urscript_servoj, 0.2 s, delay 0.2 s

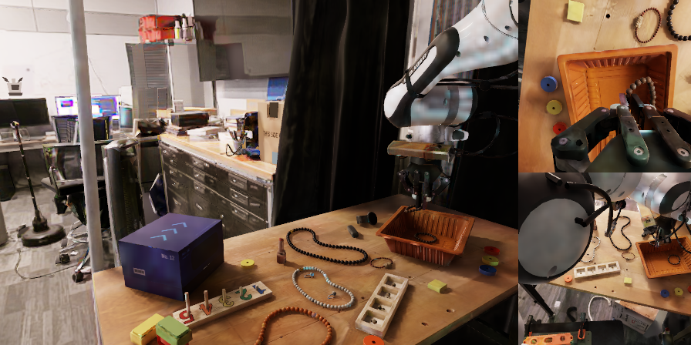R joints -13 16 -31 -110 9 125 38, 450 -410 151, -1 0 -100, 100 5 -1, 7. Camera 128 478 466, 70 -67 -25, -69 -72 -3
servoj([-0.2330, 0.2817, -0.5358, -1.9253, 0.1537, 2.1760, 0.6701])
rq_move(234)

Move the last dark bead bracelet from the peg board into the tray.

servoj([-0.2917, 0.4507, -0.5035, -1.8893, 0.2616, 2.2879, 0.5753])
rq_move(254)
